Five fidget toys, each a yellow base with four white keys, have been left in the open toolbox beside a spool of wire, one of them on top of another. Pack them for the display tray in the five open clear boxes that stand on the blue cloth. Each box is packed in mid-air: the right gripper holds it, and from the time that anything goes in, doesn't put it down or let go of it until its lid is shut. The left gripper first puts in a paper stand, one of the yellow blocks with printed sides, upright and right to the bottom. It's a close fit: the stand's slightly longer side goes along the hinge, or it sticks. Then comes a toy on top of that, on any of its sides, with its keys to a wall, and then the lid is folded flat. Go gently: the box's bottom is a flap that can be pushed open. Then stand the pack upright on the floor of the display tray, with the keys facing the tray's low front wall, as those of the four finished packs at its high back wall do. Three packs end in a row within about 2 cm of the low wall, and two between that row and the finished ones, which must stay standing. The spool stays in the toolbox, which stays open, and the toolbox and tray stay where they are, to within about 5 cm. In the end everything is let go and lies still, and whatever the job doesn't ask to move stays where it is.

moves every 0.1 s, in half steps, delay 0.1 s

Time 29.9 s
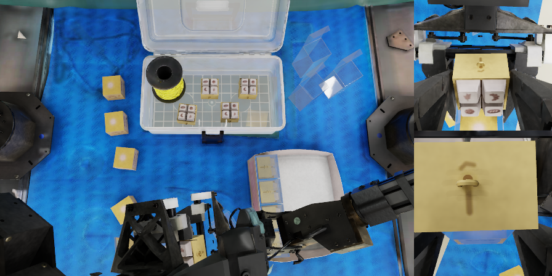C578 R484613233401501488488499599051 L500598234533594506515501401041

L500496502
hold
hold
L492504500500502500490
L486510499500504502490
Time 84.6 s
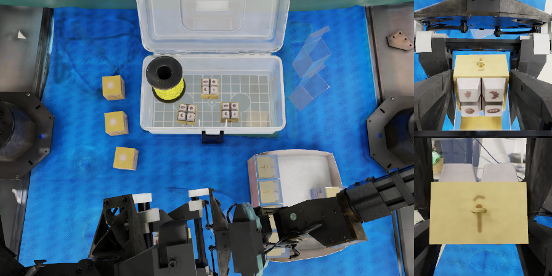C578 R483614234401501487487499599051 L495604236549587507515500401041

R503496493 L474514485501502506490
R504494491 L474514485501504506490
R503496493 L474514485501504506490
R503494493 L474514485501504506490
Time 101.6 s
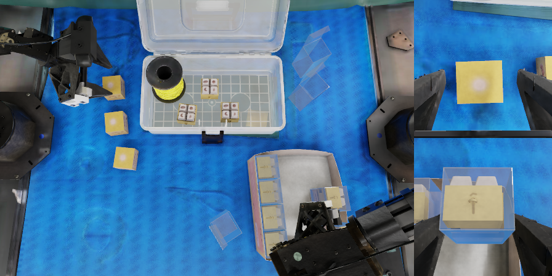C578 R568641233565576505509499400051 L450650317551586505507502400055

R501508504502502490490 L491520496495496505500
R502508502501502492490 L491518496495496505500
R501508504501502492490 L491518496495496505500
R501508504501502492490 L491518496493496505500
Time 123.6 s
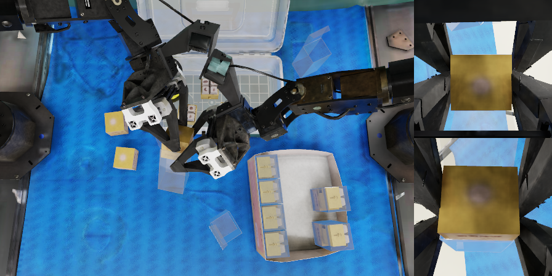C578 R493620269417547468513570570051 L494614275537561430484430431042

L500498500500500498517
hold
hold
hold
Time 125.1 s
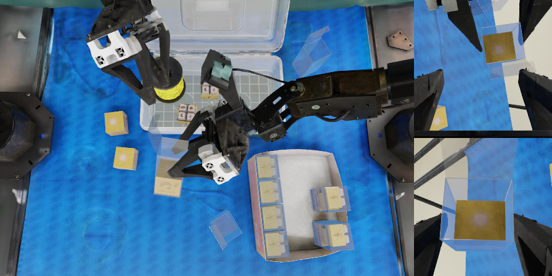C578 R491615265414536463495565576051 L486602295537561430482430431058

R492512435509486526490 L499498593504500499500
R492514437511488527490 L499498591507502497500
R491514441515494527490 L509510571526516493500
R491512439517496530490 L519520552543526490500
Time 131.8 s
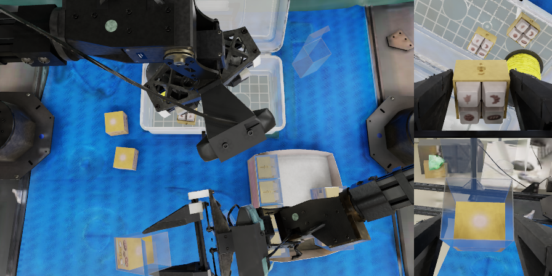C578 R483612233401498484485497599051 L505606292519597513420523445041

L481428409487438461490
L484440399483440462490
L488450392480442464490
L493462385476446465490
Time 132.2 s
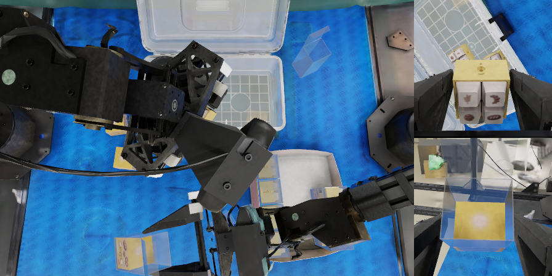C578 R483612233401498484485497599051 L502595274535593514455530416041

L498474382473448468490
L503486378469448472490
L507496379466448473490
L513508387468452478490
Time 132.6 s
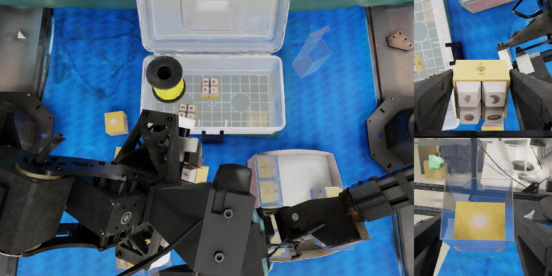C578 R483612233401498484485497599051 L501593252546588510491516402041

L516516393471456480490
L511518421480468486490
L503516442490482490490
L500512469497492493490
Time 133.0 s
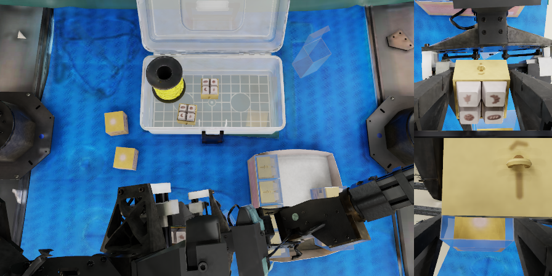C578 R483612233401498484485497599051 L501596236551586507513501401041

L497512485499496496490
L497510495
L500506500
hold
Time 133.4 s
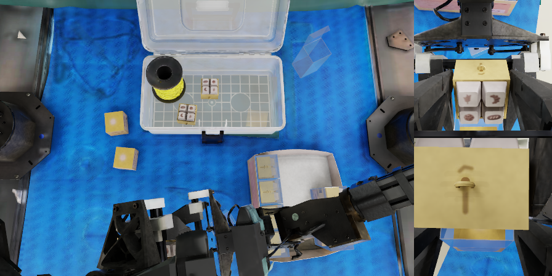C578 R483612233401498484485497599051 L500599234551586507514500401041

L502496502
L502494502
L504494501
L504492501
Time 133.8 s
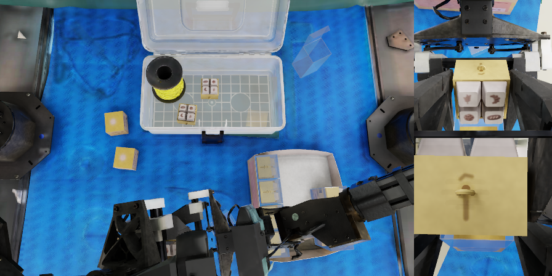C578 R483612233401498484485497599051 L500599234551586507514500401041

L502492502
L502492502
L502492502
L502492502
L502492502
L502492500
L502494500
L502496500
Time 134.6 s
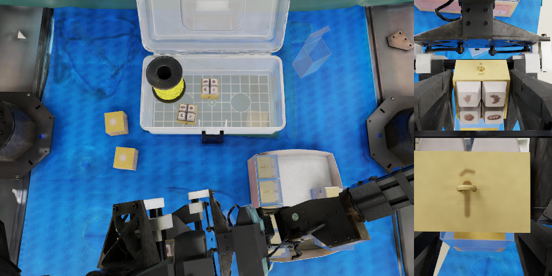C578 R483612233401498484485497599051 L500599234552585508515500401041

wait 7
L496506499500500502490
L490514500499500506490
L482520497498500510490
L476522496496500509490
L476524497499500508490
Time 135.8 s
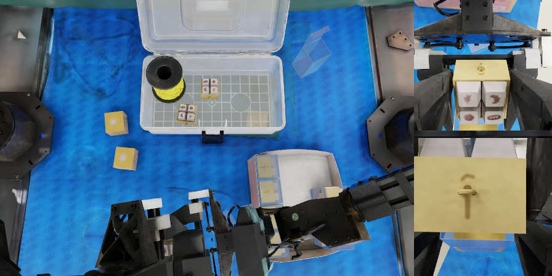C578 R483612233401498484485497599051 L498600234549587507515499401041

L476524497
L485528495
L490530498500500498490
L488528500502500490490
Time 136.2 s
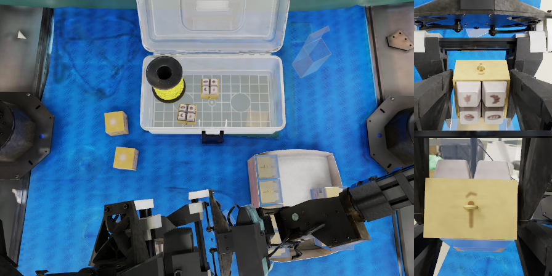C578 R483612233401498484485497599051 L495603234548587506515499401041

L482522499503500484490
L482516497504502489490
L487512495503502493490
L492510499
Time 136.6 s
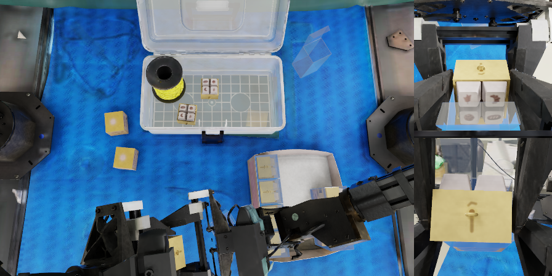C578 R483612233401498484484497599051 L493606233556583507515498401041

L496508499
L498508500
L498506500
L498508500
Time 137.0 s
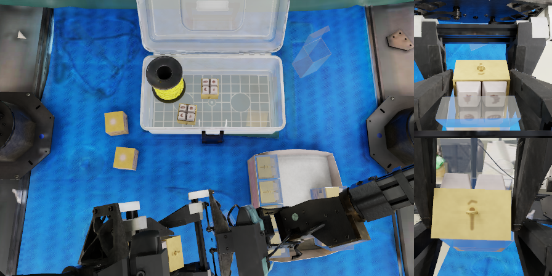C578 R483612233401498484485497599051 L492606233556582507515499401041

L498508500
L498508500
L498506500
L498506500
L498506500
L498506500
L498506500
L498506500
L498504500
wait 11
L500504500502500502516
L500502500502500502516
L502502498500500500511
L504504501
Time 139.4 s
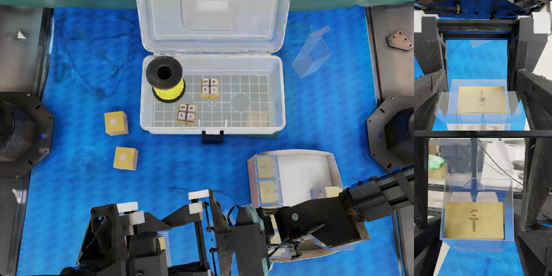C578 R483612233401498484485497599051 L492606233556583508515499401056

L504502499
L504502501
L504502501
L502500500
L500498502502500502500
L486486499501500506500
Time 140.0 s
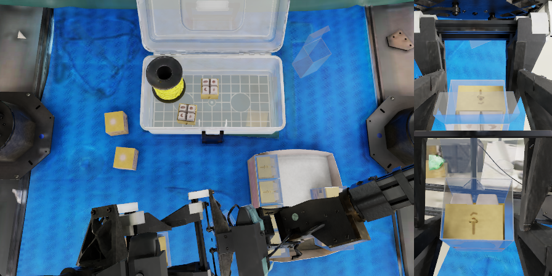C578 R483612233401498484485497599051 L492606233556583508515499401056

L474474499500500508500
L454454493
L441440491
L439438490498500500492
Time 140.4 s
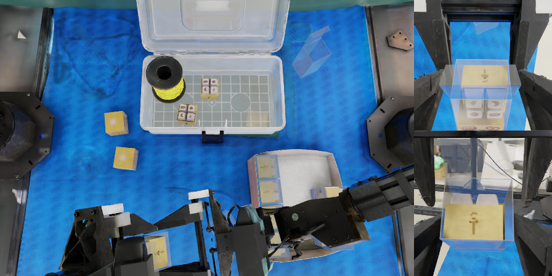C578 R483612233401498484485497599051 L484602233551585509515502401056

L439444490498500500492
L458458494498500498484
L474470497498500498484
L509492504497498504484
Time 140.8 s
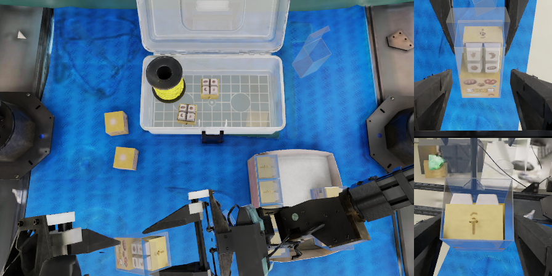C578 R483612233401498484485497599051 L475596231551586509514502401037

L535504509497498507490
L559512513494498519495
L572516516495498528500
L566518517494496542500
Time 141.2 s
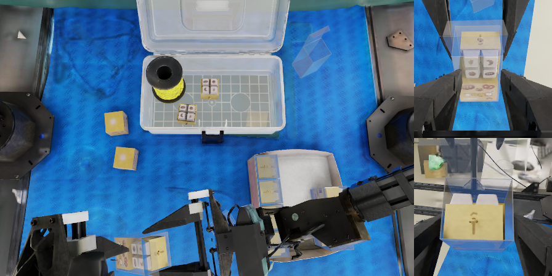C578 R483612233401498484485497599051 L480597231544589507514501401027

L559518513490496551500
L541526510488498561500
L530534512487498567500
L513536509489498559500
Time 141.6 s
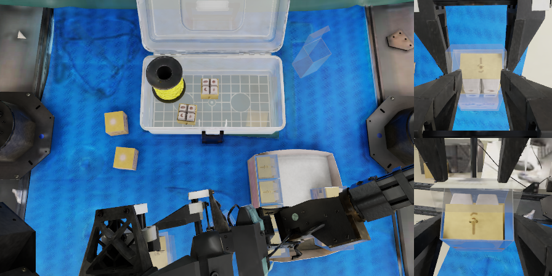C578 R483612233401498484485497599051 L488602232513599504514502401027

L500534508491500547500
L491526502495502526500
L488520500496500511500
L490512500
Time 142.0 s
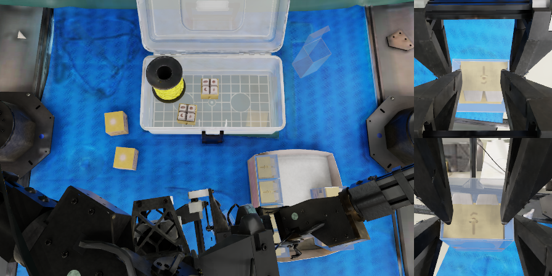C578 R483613233401499485485497599051 L489608233489599500515502401027

R501494496 L492506500
R501490496 L494486499497502504529
R501492496 L496474499499502504529
R501492496 L494472499499502504518
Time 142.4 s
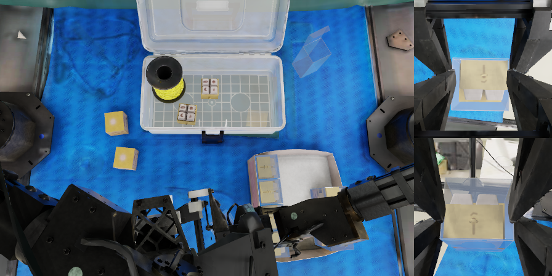C578 R483613233401499485485497599051 L488608234488599500515502401045

R501494496 L498474498
R501496496 L500482498
R501498496 L500488498
R501498496 L500492500
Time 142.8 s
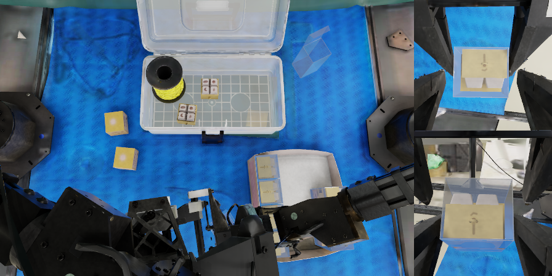C578 R483612233401498485485497599051 L488604233487599501514503401055

R501498496 L500494500
R501498496 L500494500
R501498496 L502496500
L500494500
L500494500
L500494500
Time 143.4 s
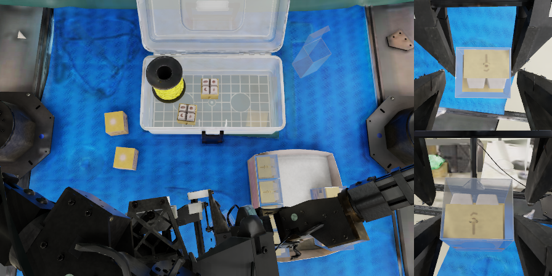C578 R483612233401498485485497599051 L488604233487599501514503401055

L500494500
L502496500
L502496500
L502494500
L502496500
L502494502
L502496502
hold
L502494502
L500496500
hold
L502496502
L502496502
hold
L500496500
L502496502
R504502503 L491488504
R508500501 L481480505
R532500504 L457468514
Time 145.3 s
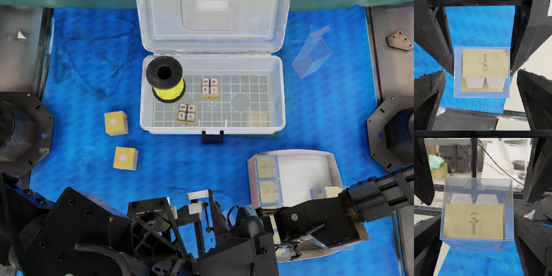C578 R483612233401498484485497599051 L487604233487599500514502401055

R554504506 L433456522
R573506502513494494490 L422466536494504491500
R584508500524490490490 L424484547491506484500
R580510509548482483490 L439516564488510475500
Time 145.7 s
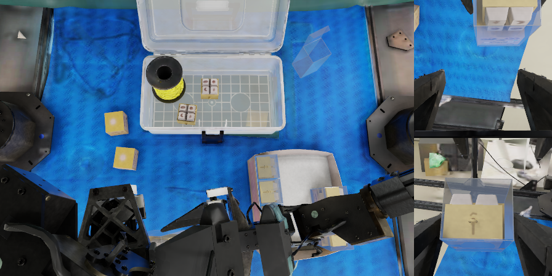C578 R494610233402500482482491598051 L475600238490599498513500401056

R570512515568474476490 L451542576489512471500
R571514524582468475490 L459566598491506472500
R572518538586466476490 L461580611495502475500
R579522545586460478490 L460590615498496479500
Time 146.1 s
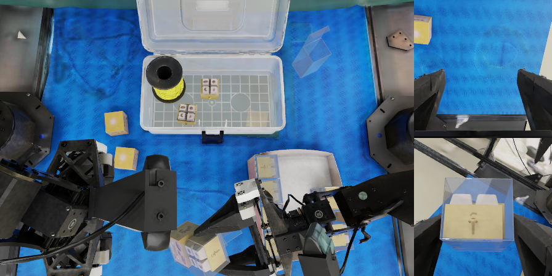C578 R506609234406520471465456583051 L468607250504600493506493400056

R586524549586456478490 L458594614501492482500
R593526556585450480490 L458596612503488482500
R599528559585446481490 L456598612505486485500
R605530559574442477490 L459600610507486485500
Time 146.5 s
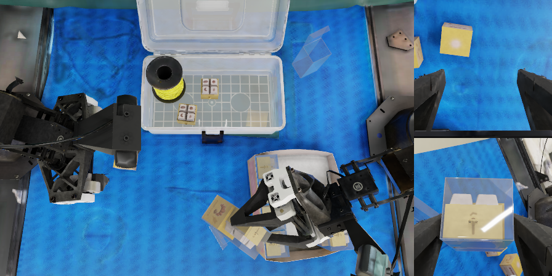C578 R523609243421549464441423525051 L460625272518598494510492401056

R607532559568440476490 L457602610509486483500
R603538560566438474490 L461602600512490480500
R601542560566436472490 L464602591514494478500
R593544556562432465490 L476590565512500480500
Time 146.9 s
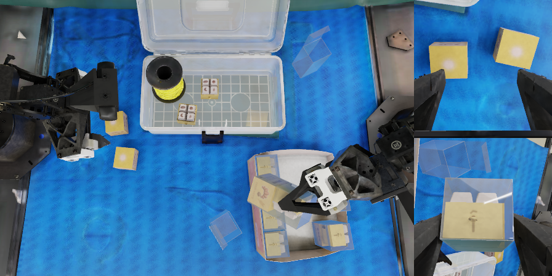C578 R542612254442573464435432466051 L453641290532595502515497401056

R586540553558430460490 L482580543511504484500
R577542547552428453490 L488560520506504491500
R569544542545428447490 L490544508
R558550535536430438490 L493528505
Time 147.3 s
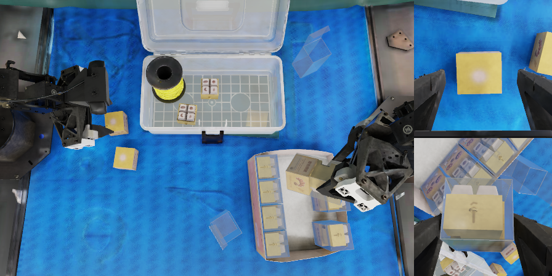C578 R555616261471591472449460424051 L452650295540591505512500401056

R551552534531430431490 L493520505
R540552528524432425490 L493516505
R534554523519434420490 L491516502
R528556515513442419490 L491514502
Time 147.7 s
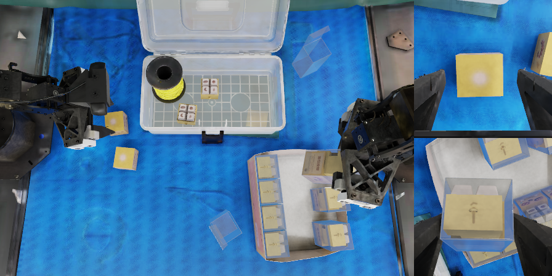C578 R564623267521597489484492402051 L452651295541591505512500401056

R523558508511446419490 L493514503
R517564505507462430490 L491514502
R514568503507476442490 L491514502
R512566502504490456490 L491514502
